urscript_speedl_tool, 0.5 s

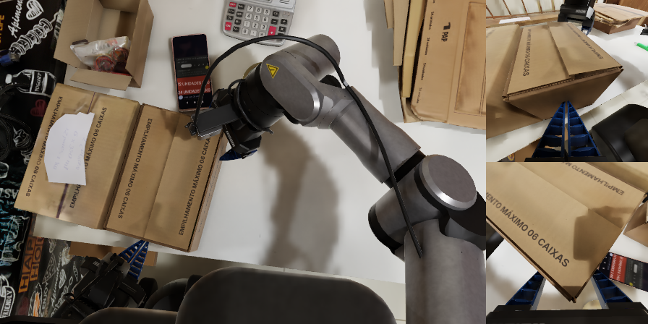R -52 912 189, -50 83 -24, -43 0 90, 69. L -186 905 -13, 44 51 74, 86 0 -51, 4. Camera 1000, 0 99 16, 100 0 0

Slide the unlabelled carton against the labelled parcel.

speedl(in_tool([-0.004, 0.007, -0.003, 0.00, 0.01, 0.00]), a=5) # right
rq_move(85) # right
speedl(in_tool([-0.006, 0.003, -0.009, 0.00, 0.00, 0.00]), a=5) # left
rq_move(244) # left
